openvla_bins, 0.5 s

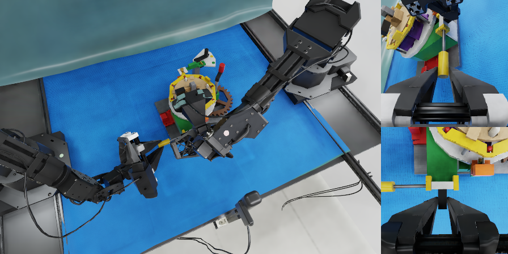R 10 31 616, -20 -1 98, 91 -36 19, 11. L -89 52 612, 62 -44 65, 28 90 34, 13. Camera 646, 2 -46 -89

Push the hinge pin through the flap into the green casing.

128 128 128 128 128 128 0 135 125 130 128 128 128 0
